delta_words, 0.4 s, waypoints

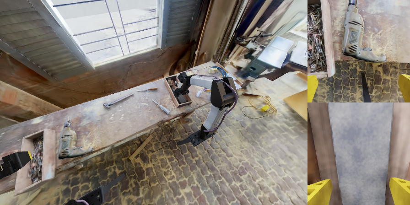R 248 683 478, -5 99 14, 94 0 33, 68. L -556 410 -36, -19 89 41, 91 0 43, 94. Camera 724, 0 87 50, 100 0 0

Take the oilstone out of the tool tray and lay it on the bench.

R down 14 away 2 ccw 1 tipleft 1 open 1
